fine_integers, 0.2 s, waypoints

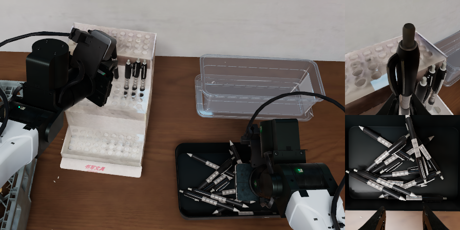R 307 -242 158, 40 1 -91, 2 -100 0, 33. L 511 38 266, 76 -55 -34, -59 -81 -3, 9. Camera 2 -7 879, 53 -10 -84, -4 -100 9
30663,-24190,15790,-30719,-375,-6490,3267,51125,3836,26623,22040,-7425,15643,941

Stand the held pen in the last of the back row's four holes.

30663,-24184,15789,-30715,-376,-6489,3383,51234,3618,26289,22112,-7386,15695,0
